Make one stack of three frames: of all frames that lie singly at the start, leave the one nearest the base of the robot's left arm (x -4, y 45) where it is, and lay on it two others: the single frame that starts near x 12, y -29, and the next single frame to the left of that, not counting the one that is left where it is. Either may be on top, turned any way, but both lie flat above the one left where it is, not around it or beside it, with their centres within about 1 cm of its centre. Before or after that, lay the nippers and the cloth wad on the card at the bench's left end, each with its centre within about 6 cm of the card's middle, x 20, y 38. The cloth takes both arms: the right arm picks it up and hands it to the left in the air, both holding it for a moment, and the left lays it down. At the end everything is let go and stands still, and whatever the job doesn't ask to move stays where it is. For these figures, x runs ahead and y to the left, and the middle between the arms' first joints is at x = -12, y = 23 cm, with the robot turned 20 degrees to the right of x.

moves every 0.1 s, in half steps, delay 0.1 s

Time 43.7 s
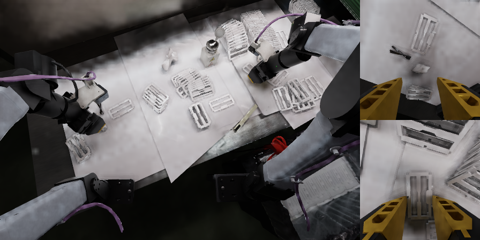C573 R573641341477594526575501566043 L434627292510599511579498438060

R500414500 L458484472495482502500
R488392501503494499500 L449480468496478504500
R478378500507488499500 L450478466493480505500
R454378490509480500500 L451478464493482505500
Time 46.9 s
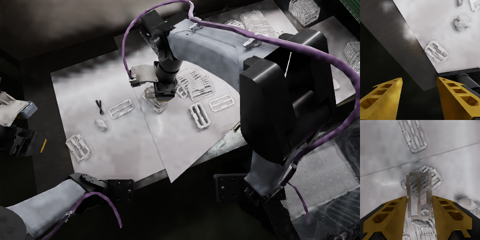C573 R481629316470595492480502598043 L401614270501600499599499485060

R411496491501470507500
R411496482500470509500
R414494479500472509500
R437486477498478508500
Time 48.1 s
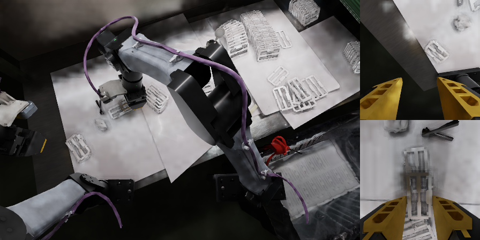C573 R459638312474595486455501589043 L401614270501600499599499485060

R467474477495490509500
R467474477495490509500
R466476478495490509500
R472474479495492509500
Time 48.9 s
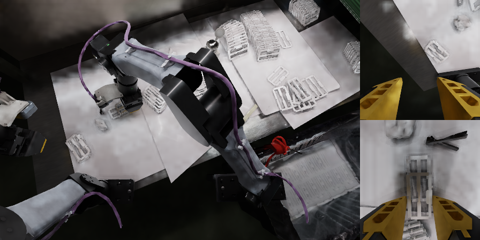C573 R456640310475596484450501587043 L401614270501600499599499485060

R482466487497498510500
R483468489497498510500
R486470493498498508500
R490472497499500506500
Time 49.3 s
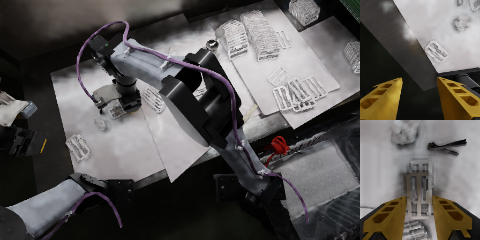C573 R454639308473594482449502586043 L401614270501600499599499485060

R496480500
R500486500
R501488503
R501488503
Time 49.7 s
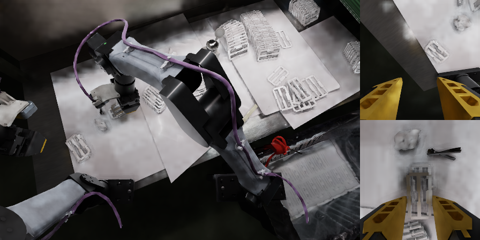C573 R454638308472594481449502586043 L401614270501600499599499485060

R501488503
R501488503
R501490503
R501494503
hold
R502504501
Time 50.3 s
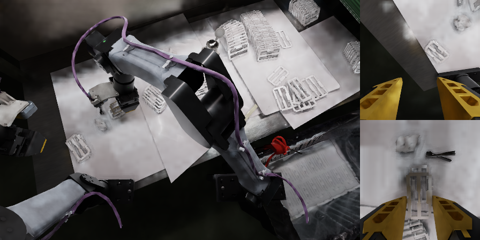C573 R453636308471594482449501586043 L401614270501600499599499485060

R502504501
R502504501
R502504501
R502504501
R500504500
R500504500
R500504500
R492508494
R484512487
R482514487
R481520488501500498500
R486526493
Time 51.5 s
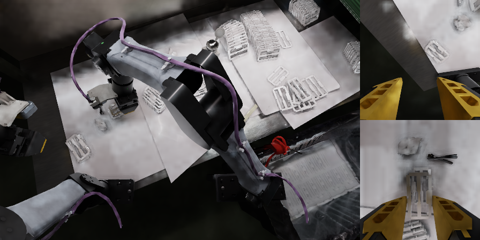C573 R452636306471594481448501586043 L401614270501600499599499485060

R487532498
R490536502
R490542502
R491546500
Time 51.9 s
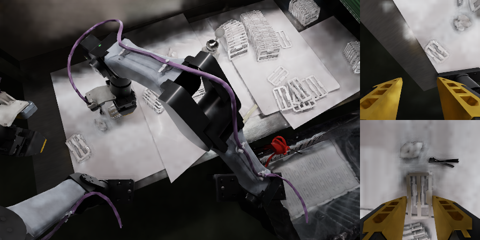C573 R451636306471594482448500586043 L401614270501600499599499485060

R494546499
R496546498
R499546497
R502546496
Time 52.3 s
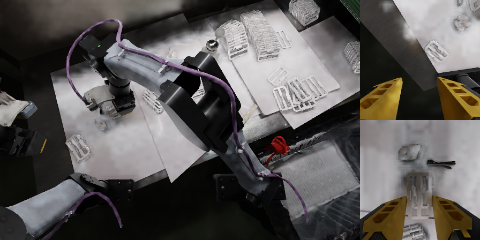C573 R450636306469594483448499586043 L401614270501600499599499485060

R502546496
R504538497498500495500
R503522499
R501504503
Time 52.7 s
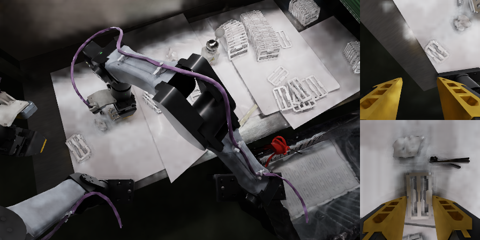C573 R450641305471594481449501586043 L401614270501600499599499485060

R501496503
R502496501
R503496499
R503496499
R502496501
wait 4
R500496500500500500514
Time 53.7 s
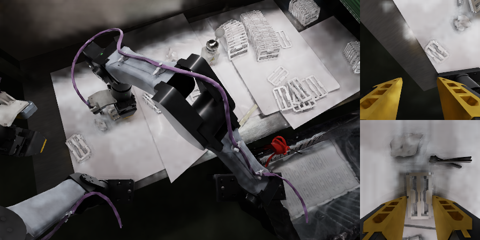C573 R450642306471594482449501586043 L401614270501600499599499485060

R500496500500500500511
R499496502500500500506
hold
hold
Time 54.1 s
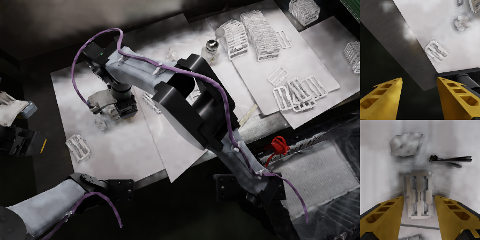C573 R450642306472594482449501586054 L401614270501600499599499485060

hold
R500482500
R500466500
R510440503
R517416506
R536406509503510504500
R551398514504520504500
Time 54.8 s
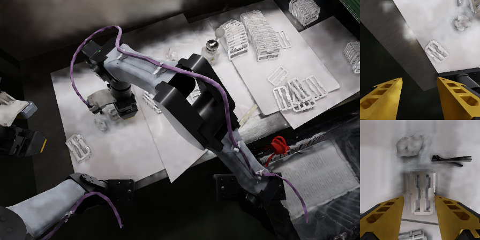C573 R452638305474595480449504586054 L401614270501600499599499485060

R570404522505536507500
R582424524504546504500
R586450525503554504500
R577464530504556504500
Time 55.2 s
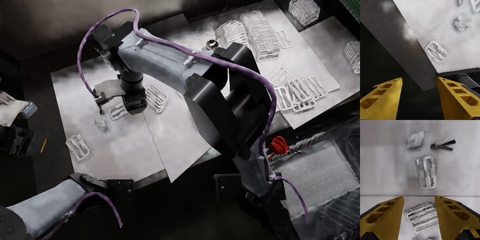C573 R466628306472595485465505594054 L401614270501600499599499485060

R572468534508556506500
R569464537510556507500
R570460540512558508500
R570460540512558508500
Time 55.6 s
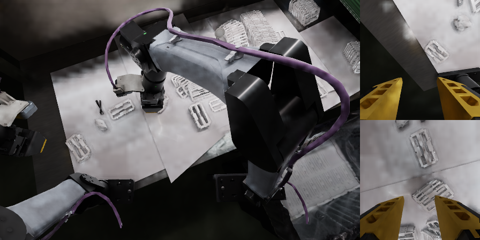C573 R479626308471595492491505599054 L401614270501600499599499485060

R572464539512558508500
R574468540510558507500
R574472540510558507500
R576474540510558507500
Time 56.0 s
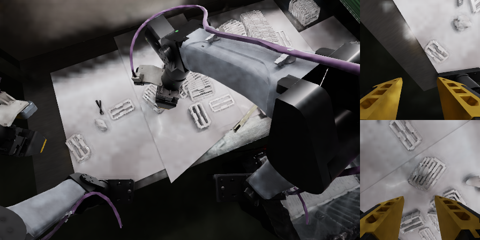C573 R493624312470595501519504598054 L401614270501600499599499485060

R576478540511556505500
R578478541511556505500
R578480541513556505500
R579482540513556505500
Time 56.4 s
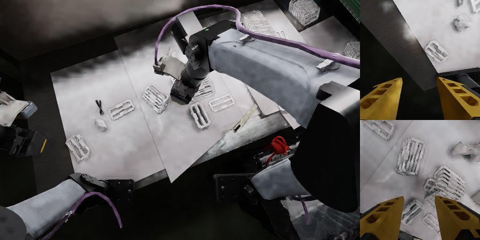C573 R506624315472596510545504589054 L401614270501600499599499485060

R580482541513556505500
R579480542513556505500
R581480543512556504500
R582482541513556502500
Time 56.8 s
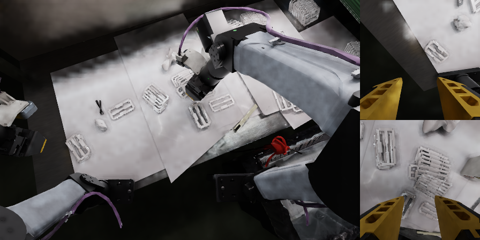C573 R520624319477596517567503574054 L401614270501600499599499485060

R583482540513556502500
R584484538513556502500
R586482539513556502500
R586482539513556500500
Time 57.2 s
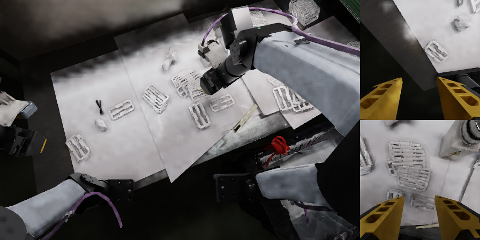C573 R533624323482596523585503553054 L401614270501600499599499485060

R586482539513556500500
R588482538513556500500
R588484538513556500500
R590484539513556497500
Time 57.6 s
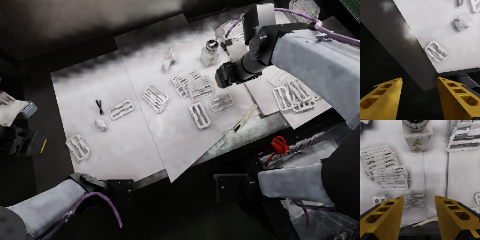C573 R546624326489596527596503528054 L401614270501600499599499485060

R589484541513556497500
R590486543513556497500
R592486549513558497500
R594486554512558495500
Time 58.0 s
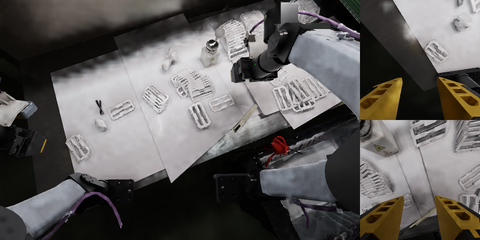C573 R559625328498596528600502502054 L401614270501600499599499485060

R595486557512558495500
R596484553512558495500
R598488550512558495500
R599490548512558495500
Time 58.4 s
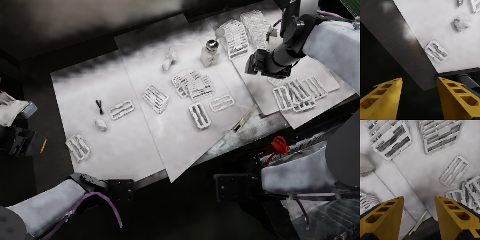C573 R572625333506596528597501475054 L401614270501600499599499485060

R598498545510558494500
R596500544510556494500
R573498537508542493500
R563500534508538493500
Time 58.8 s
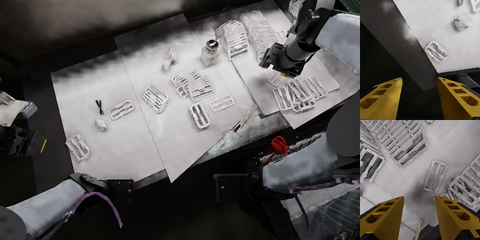C573 R585627337514596525587500452054 L401614270501600499599499485060

R558500531508534493500
R558502531508534493500
R558502527508532493500
R544496524508524493500
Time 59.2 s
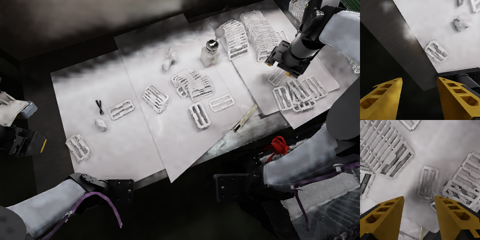C573 R590629338517596523580500440054 L401614270501600499599499485060

R538496526508520493500
R538496526508518493500
R538498526508520493500
R540500522508520493500
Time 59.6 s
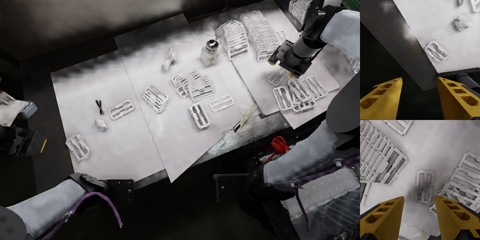C573 R593630339518596521576500435054 L401614270501600499599499485060

R539498524509520491500
R541498525509518491500
R537494528509516491500
R532492525509512491500
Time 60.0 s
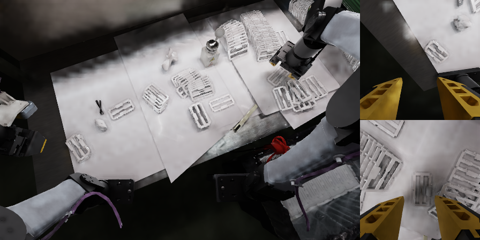C573 R595632339520596520572499431054 L401614270501600499599499485060

R529490523509510491500
R525490522509508491500
R525490522509508491500
R525490522509506491500
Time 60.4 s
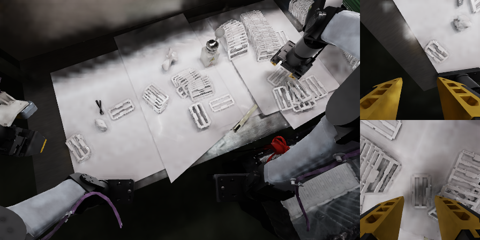C573 R596632340521596520571499430054 L401614270501600499599499485060

R521490520508506493500
R515494514506504496500
R507496508
hold
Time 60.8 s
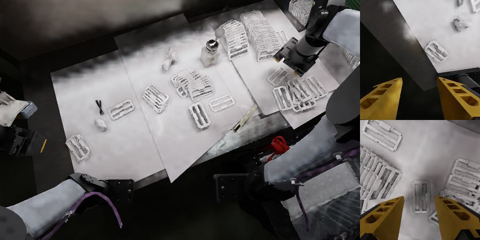C573 R598631342524594523569500428054 L401614270501600499599499485060

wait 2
R504510502
R511518505
R511530505
R510534507
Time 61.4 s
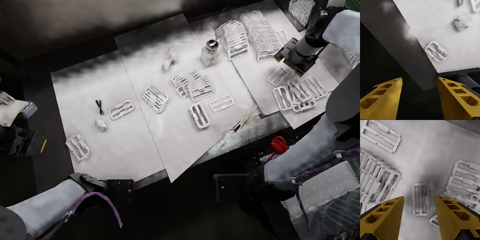C573 R600632343524594522569500427054 L401614270501600499599499485060

R504532506
R501528503
R498522499
R496522494
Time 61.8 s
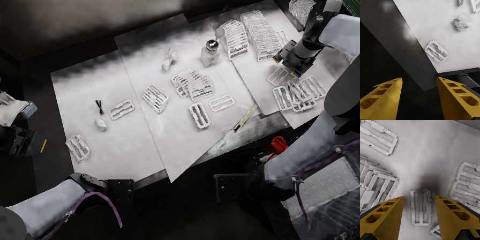C573 R601636345525594524568501427054 L401614270501600499599499485060

R496528489495494502500
R494532486495494502500
R492536485495496502500
R493536483495496502500
